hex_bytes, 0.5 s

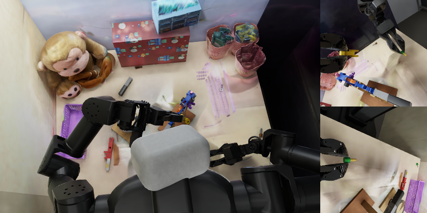R 180 1196 195, -70 71 -9, -24 -12 96, 13. L 65 989 331, 75 64 16, -62 60 51, 10. Camera 1266, -2 93 35, 100 2 0

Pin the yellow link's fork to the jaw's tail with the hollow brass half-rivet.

8FBB5C76D4F4880A9AFFF6C798880445574DA79FFF
